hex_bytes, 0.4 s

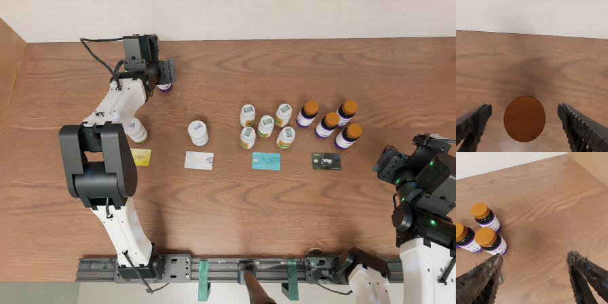R 409 613 202, 34 58 74, 91 0 -41, 69. L -230 687 513, -3 72 70, 100 0 4, 70. Camera 788, -2 94 33, 100 2 0

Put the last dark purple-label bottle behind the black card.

8008008008008008004478027F47FB80C7FB7EFB0C
